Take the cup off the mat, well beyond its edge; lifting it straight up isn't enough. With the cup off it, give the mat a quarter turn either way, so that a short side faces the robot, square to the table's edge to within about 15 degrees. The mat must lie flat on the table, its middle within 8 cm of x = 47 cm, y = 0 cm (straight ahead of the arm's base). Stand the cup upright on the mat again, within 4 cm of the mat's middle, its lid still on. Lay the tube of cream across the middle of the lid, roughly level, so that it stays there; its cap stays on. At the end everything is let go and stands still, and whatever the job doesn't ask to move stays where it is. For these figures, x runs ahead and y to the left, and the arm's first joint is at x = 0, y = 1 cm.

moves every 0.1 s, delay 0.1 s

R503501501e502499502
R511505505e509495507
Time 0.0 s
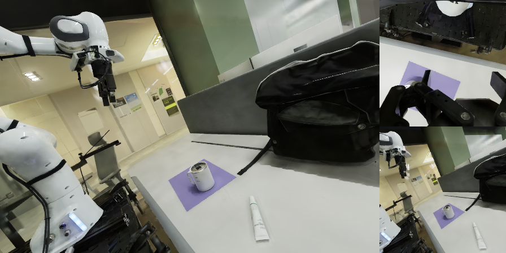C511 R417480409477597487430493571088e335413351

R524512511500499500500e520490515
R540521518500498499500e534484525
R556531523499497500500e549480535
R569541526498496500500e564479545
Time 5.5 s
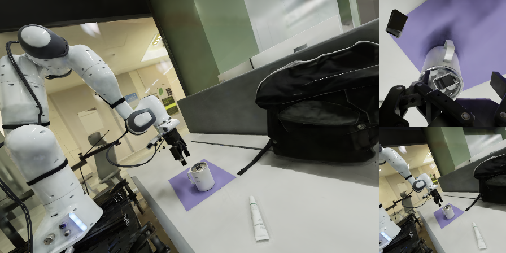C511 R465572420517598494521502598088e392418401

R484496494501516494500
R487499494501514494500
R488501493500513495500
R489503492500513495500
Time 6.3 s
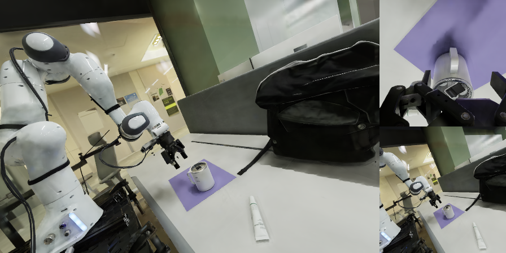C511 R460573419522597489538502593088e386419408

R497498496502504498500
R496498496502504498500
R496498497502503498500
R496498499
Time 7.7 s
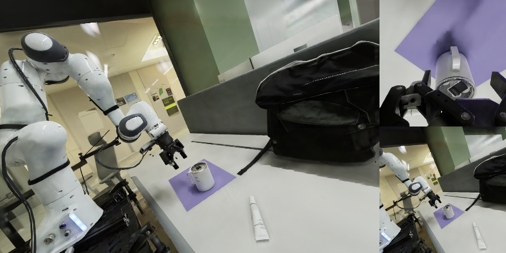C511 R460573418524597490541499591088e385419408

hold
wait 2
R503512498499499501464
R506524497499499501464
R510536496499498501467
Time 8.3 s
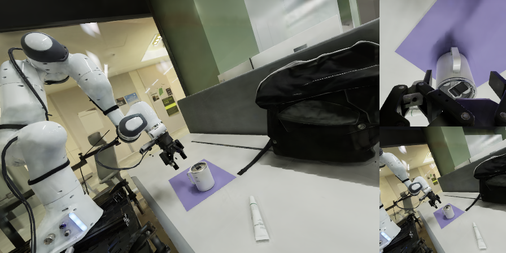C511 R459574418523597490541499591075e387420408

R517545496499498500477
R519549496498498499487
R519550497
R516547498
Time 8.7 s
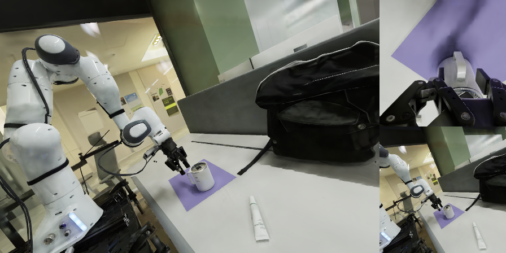C511 R462583416523597491541499591051e395425411

R514543500
R511533501
R508524502
R506517503
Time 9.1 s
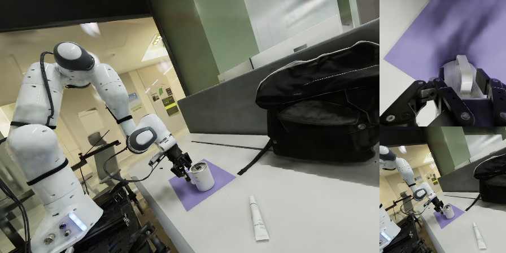C511 R464591415523597489540500591051e401432415

R504513503
R503511503500499500460
R502510502500499500460
R502508500500499500460
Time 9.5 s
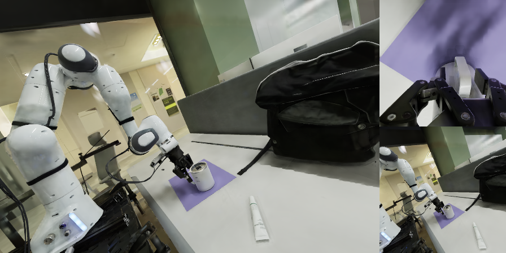C511 R465593416523597490540500592038e403434416

R501505500500499500462
R501502499500500500472
R501499499500500500481
R501498499500500500486
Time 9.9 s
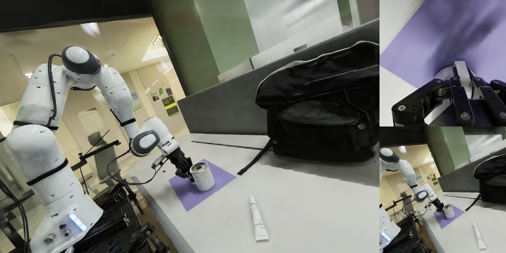C511 R465594416523597490539500592014e404435417

R501498499500500500486
R501498499500500500486
R501498499
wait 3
R499489501
R499479501
R499468501
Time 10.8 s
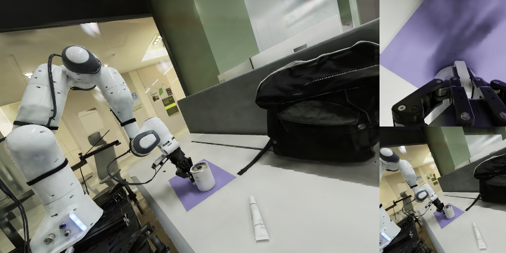C511 R465594415523597490539500592014e404434416

R498457501
R494462503
R490471503
R488481503
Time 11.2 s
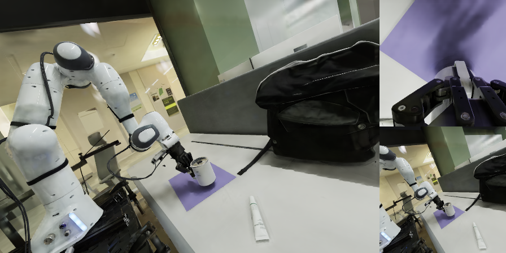C511 R467586416524596490539500592014e400430414

R489488501
R491490500
R492490500
R493490501
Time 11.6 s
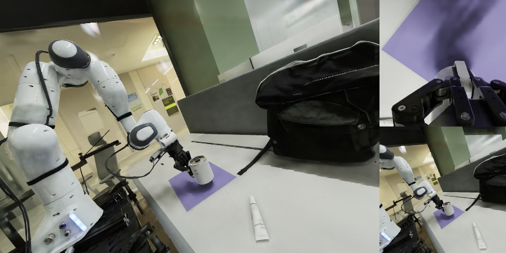C511 R466585415524597489539501592014e398428413

R495492502
R497495502
R500498500
hold
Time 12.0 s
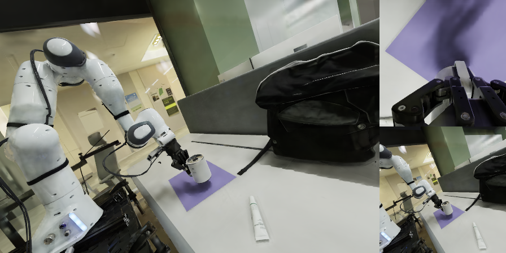C511 R464583416523597490539500592014e396426412

R502502499
R502502500
R502502500
R502502500
R504502488
R505502475
R507502462
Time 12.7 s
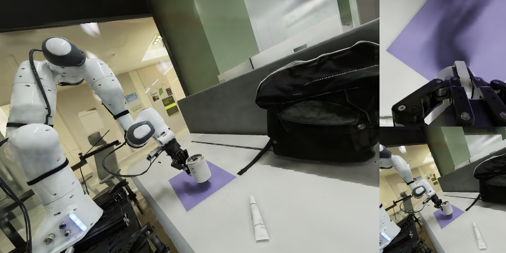C511 R465583414523597490539501592014e397426410

R508501455
R509500454
R507500457
R506499460
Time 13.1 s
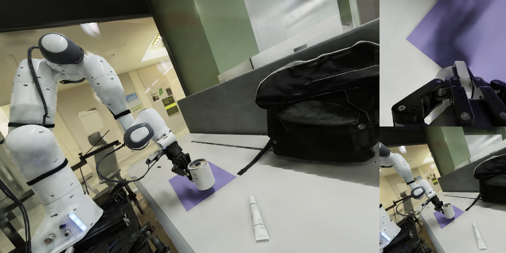C511 R467584397522597487541503591014e403426405

R506499461502498498490
R506498462503498498490
R506497463503498498490
R506497463503499499490
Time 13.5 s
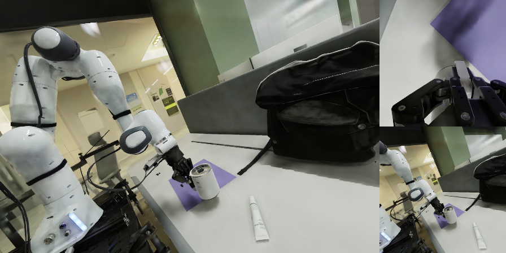C511 R469584383522597487541503591014e408426397

R506497462503499499490
R507496463503498498490
R507496463503498498490
R507497463503498498490
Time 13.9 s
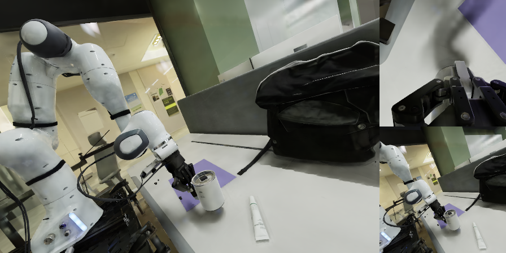C511 R470584370522597487541503591014e412426388

R508497464503499498490
R510498464503499498490
R512499465502498498490
R511499478502498497490
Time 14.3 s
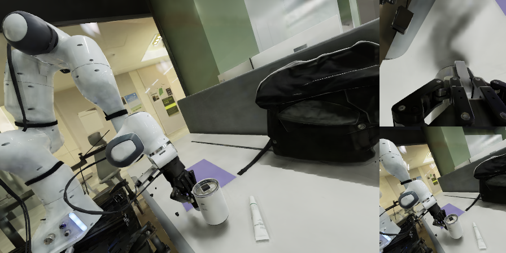C511 R471584357521597488541503591014e414426379

R511507484502498497490
R510514491502498498490
R509517496502498498490
R509521498502498498490
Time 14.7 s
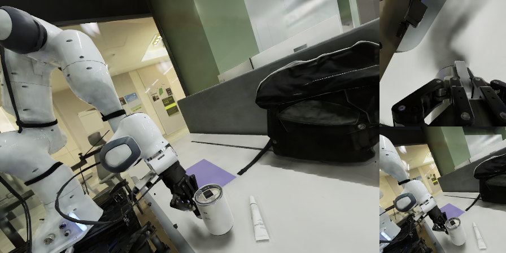C511 R472585351521597488541502591014e416427374

R508523501502498498490
R508523503502498498490
R508522505502498498490
R508518505502499498490
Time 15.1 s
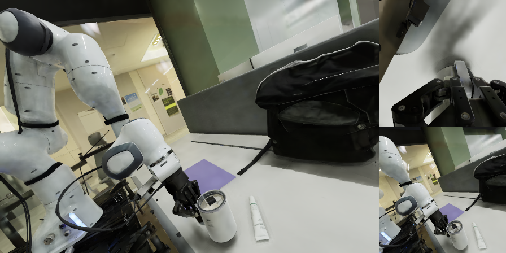C511 R472589349521597488540503591014e420430373

R508516505502499498490
R507515505502499497490
R507515506502500497490
R506516506503500497490
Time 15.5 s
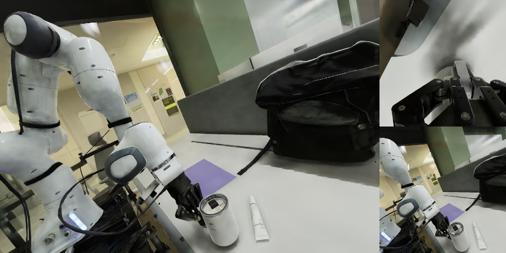C511 R472592349521597488539503592014e423433373

R506513506503500498490
R506511506503500498490
R506508506502500498490
R506506506502500498490
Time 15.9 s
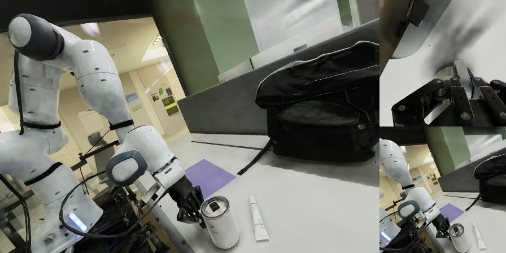C511 R473594349521597488539503592014e424435373

R505506506502500498490
R505506506502500498490
R504506506502500498490
R503505504
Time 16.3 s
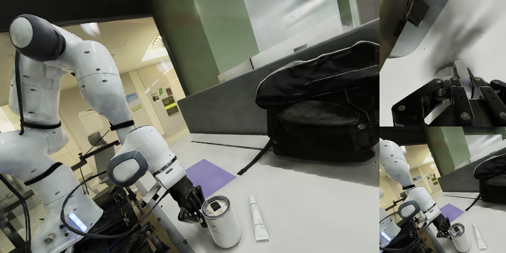C511 R474595350523597489539502592014e425435373

R501503502
R499503501
R499502501
R498502501
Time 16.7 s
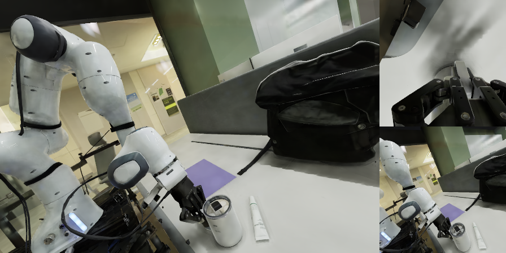C511 R474595350524597490539500592014e425436372

R498502501
R498502501
R498502501
R498502501
R498502501
R498502501
R498502501
R498502501
R499502501
R499502501
R499502501
R499502501
R499502501500500501540
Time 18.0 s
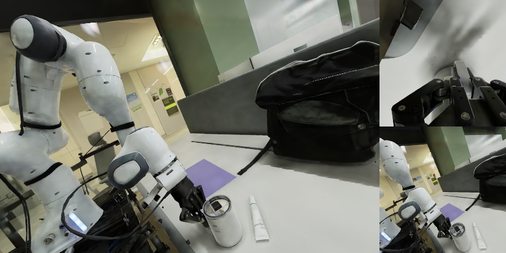C511 R474595350524597490539500592014e426436372

R499502501500500501540
R499502501500500501540
R500499498500501500530
R498482498500501500521
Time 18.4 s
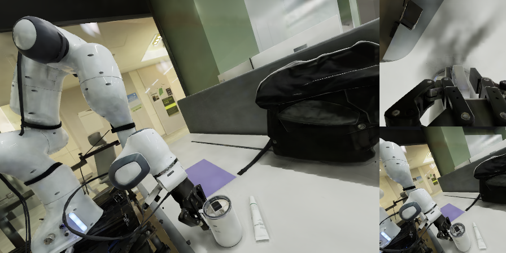C511 R474597352523597490539500592042e426437372

R494466499500501499512
R489448501
R482433503
R478427509501494502500
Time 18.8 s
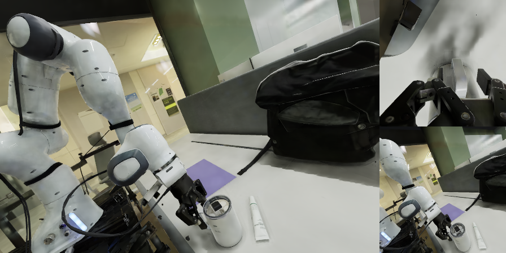C511 R474589351524597490540500592054e420431371

R475426515502488504500
R476443527503482505534
R478459534503479505534
R481475525502483504530
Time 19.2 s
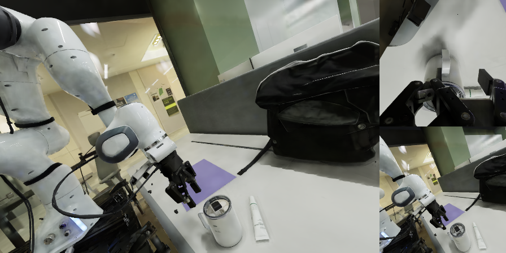C511 R471574359520598496529498596067e406419367

R483489528501482504521
R484498531501481505512
R485508534501478506500
R487516534501477507500
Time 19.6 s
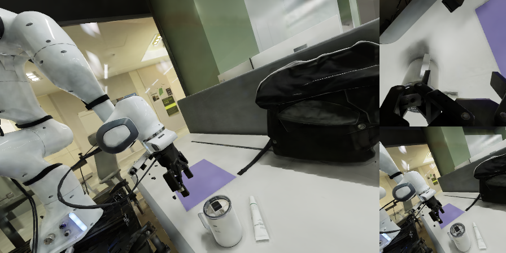C511 R468573370516599501512497599088e401416364

R490526528501477507500
R494535524501477507500
R497540521501477507500
R498544520501477507500
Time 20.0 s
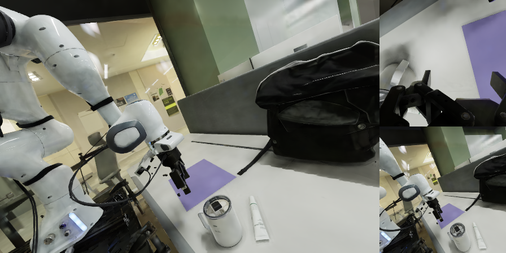C511 R465580378509600505491496599088e407420363

R499545519500477507500
R500543517500478507500
R501532510499484505500
R502528505499487503500
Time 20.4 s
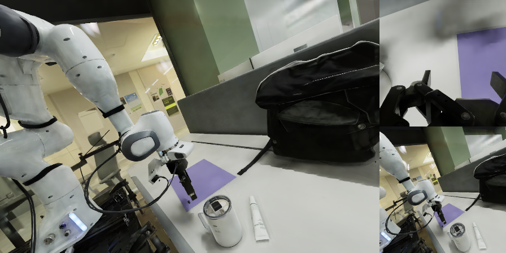C511 R464592385501600507472494596088e417428362

R502525501499488502500
R501522500499489502500
R501517499499491502500
R501515498499493501500
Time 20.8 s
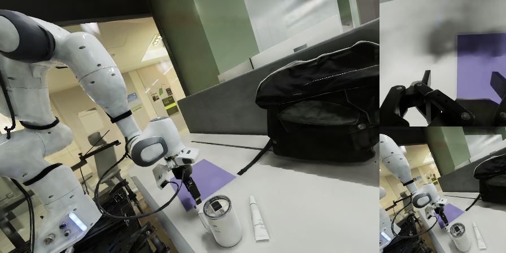C511 R464598386498600507465493593088e423434362

R501513497499495500500
R500512497498496500500
R501511498499496500500
R501511499499497499500
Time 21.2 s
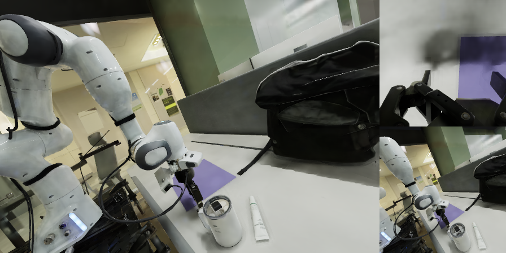C511 R464602386496600506463493593088e425437363

R502511499500497499500
R501509498500497498500
R502505499500498498500
R502503499500498498500
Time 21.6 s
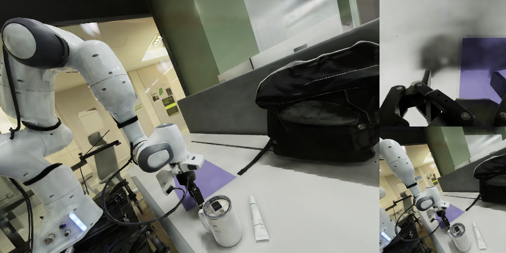C511 R464605386496600506463493593088e427439364

R502500499
R502499499
R502499499
hold
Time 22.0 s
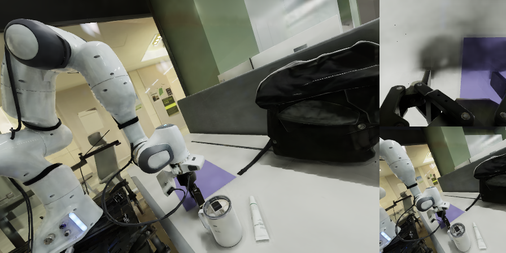C511 R465605386496600506463493593088e427439364

hold
hold
R498500499
R497500499
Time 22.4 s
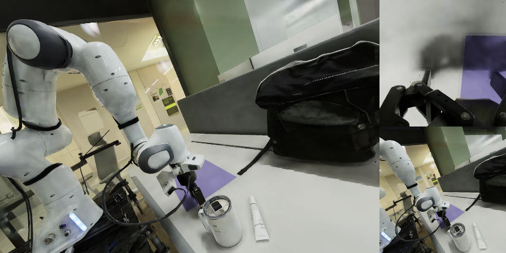C511 R465605386497600506461494592088e428439365

R497500500
R498499500
hold
hold
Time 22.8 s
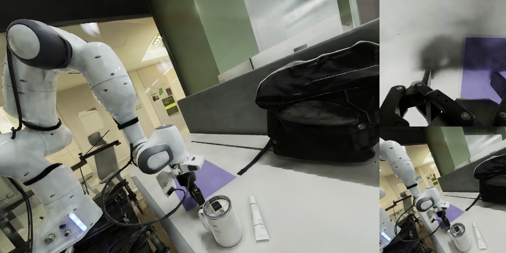C511 R465605385497600506461494592088e428440365

hold
R500503500
R500509500
R499510502
R498511504
R498510508
R498508511
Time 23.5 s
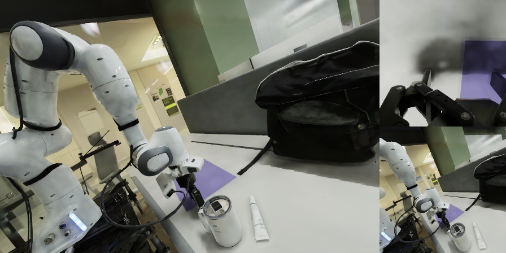C511 R464606386497600506461494592088e428440366

R496506515
R494506519
R493504520
R491506520e503504515
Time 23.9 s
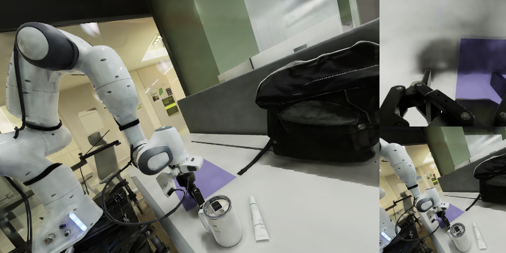C511 R464607388498600506459494591088e428440369

R490505522
R489506522
R489508520
R489510519500503501500
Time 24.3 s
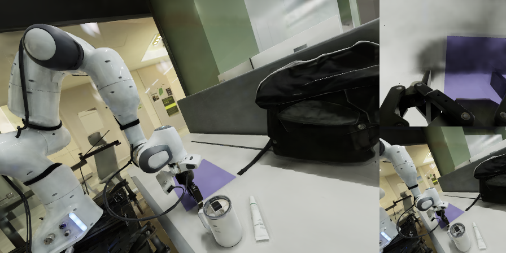C511 R462607393498600506459494591088e428440372

R489506518500504501500
R488508518500504502500
R487506519500505502500e502504514
R486506522500506502500
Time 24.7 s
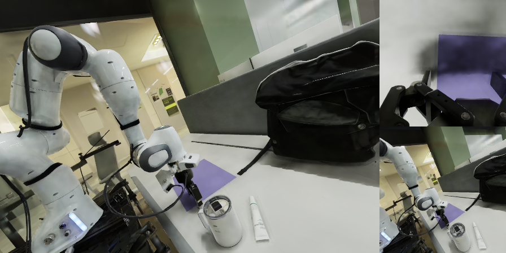C511 R462607395499600505460495591088e428440375

R486504522500505502500
R487506520500505502500
R488507518500505502500
R488506518500506502500
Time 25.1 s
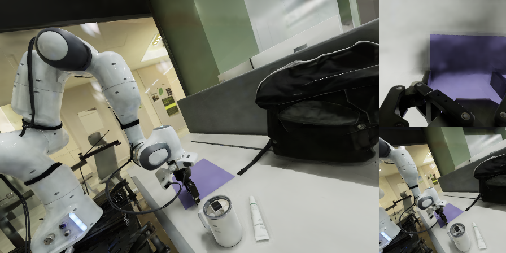C511 R459607400498600505462495592088e428440379

R488505518500506502500
R488504518500506501500
R488503518500505501500
R488504518500505501500
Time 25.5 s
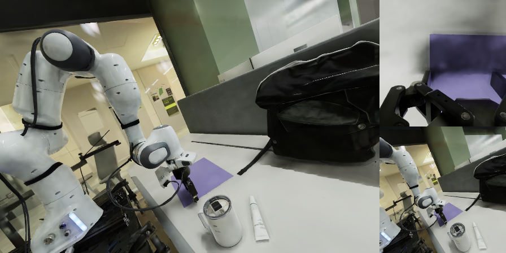C511 R458607404499600505464494593088e427440382

R489506517500505502500
R490504516500506501500
R491503516500506501500
R490504517500506501500
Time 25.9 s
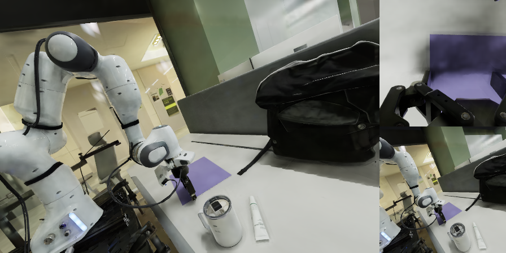C511 R456606408499600506467494594088e427440385

R490503517500506502500
R491504517500506502500
R491506517500505501500
R491502517500505501500
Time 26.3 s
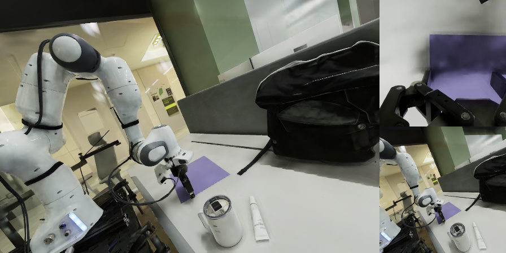C511 R455606411499600505469494595088e426440388

R491504518500505501500
R491505518500506501500
R492507517500506501500
R492508517500506501500
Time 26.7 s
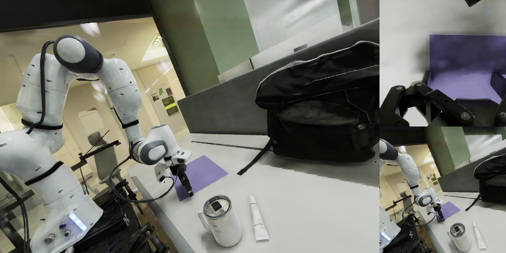C511 R454606415499600505472494596088e425440391

R492509517500506502500
R492508518500505502500
R492507519500505502500
R492509520500505502500
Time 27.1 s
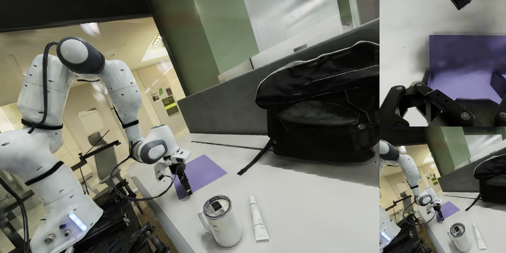C511 R453607418499600505474495596088e424440393

R493507521500506502500
R493506522500506502500
R494508522501506502500
R494509522500505502500
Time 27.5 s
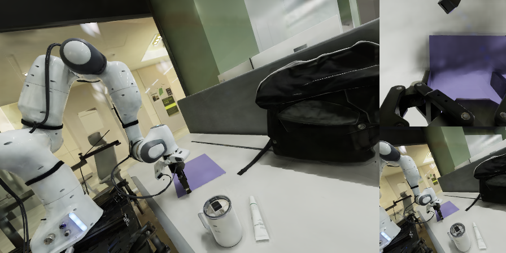C511 R451606422499600506477494597088e423440396

R495511521500505501500
R495509521500506501500
R495511522500506502500
R495509522500506502500
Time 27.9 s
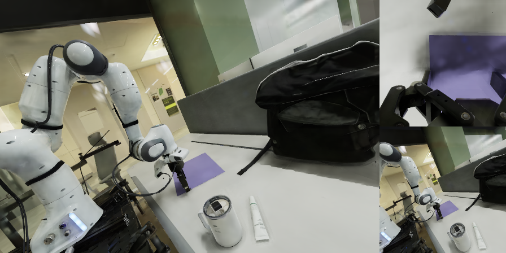C511 R450606425500600506479494598088e422440398

R496510518500505502500
R496512517500504502500
R496509518500505502500e501508510
R495509519500505502500
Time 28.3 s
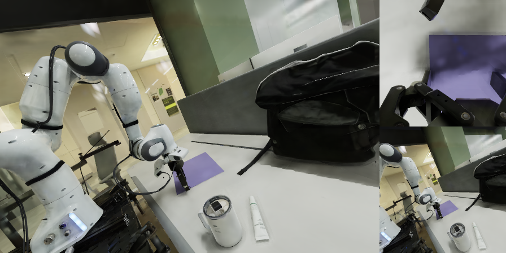C511 R450606427500600506481494598088e422440400

R494509520500504502500
R495507519500504502500
R495506517500504502500
R496506515500504502500
